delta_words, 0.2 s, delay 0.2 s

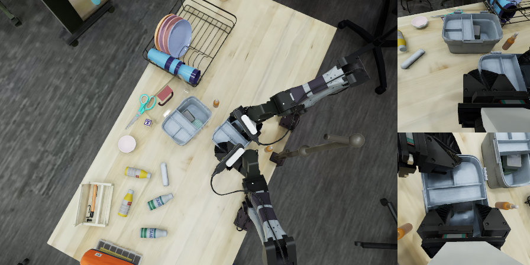R 161 1179 243, -58 79 -21, -59 -22 78, 65. L 76 1152 159, -61 51 60, 71 1 71, 4. Camera 1244, -1 98 19, 100 1 0

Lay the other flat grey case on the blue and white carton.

R right 2 down 1 tipright 1 open 7 L right 0 tipaway 0 close 4
